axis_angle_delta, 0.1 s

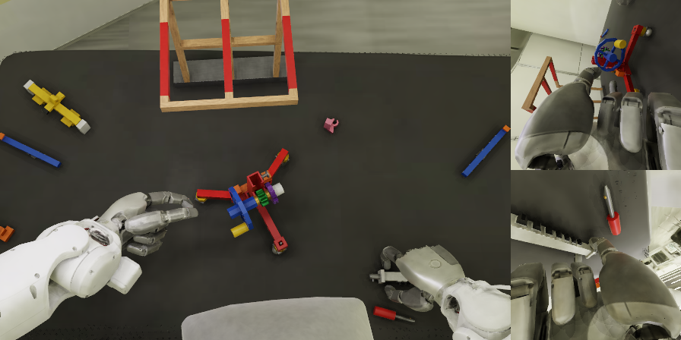R 299 -218 15, 0 28 -96, -100 -1 0, 30, tips -50 -71 197, -46 -108 197, -28 -73 100, -8 -77 94, 10 -85 84. L 386 153 147, 10 -96 -27, 45 28 -85, 29, tips -50 73 194, -48 111 192, -28 77 99, -7 79 94, 11 85 83. Camera 170 35 1015, 32 1 -95, 2 -100 0

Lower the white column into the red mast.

right position: 0.0 0.0 -0.1; rotation: 0.43 0.16 -0.89 0.1; gripper: 2.2; thumb: 0.2 -0.4 -0.1; index: 0.1 0.2 -0.1; middle: 0.0 0.0 0.0
left position: 0.0 0.0 0.0; rotation: 0.74 -0.34 -0.59 0.1; gripper: 3.2; thumb: 0.0 0.1 0.0; index: 0.0 0.0 0.0; ring: 0.0 0.0 0.0
